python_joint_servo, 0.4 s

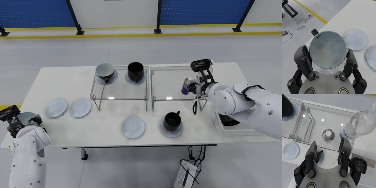R joints -2 -34 -4 -103 -2 34 27, 581 -205 246, 76 20 -61, 25 -97 0, 71. L joints 84 -70 -107 -95 85 28 -46, 450 593 143, 56 67 -48, 70 -70 -15, 110. Camera 157 31 780, 57 1 -82, -1 -100 -2
right.servo_j([-0.034, -0.598, -0.068, -1.791, -0.030, 0.586, 0.472])
right.gripper.move(0.071)
left.servo_j([1.459, -1.221, -1.863, -1.664, 1.483, 0.493, -0.803])
left.gripper.move(0.110)

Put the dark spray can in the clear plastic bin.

right.servo_j([-0.078, -0.692, -0.074, -1.650, -0.029, 0.548, 0.423])
right.gripper.move(0.070)
left.servo_j([1.528, -1.245, -1.810, -1.776, 1.478, 0.455, -0.839])
left.gripper.move(0.069)
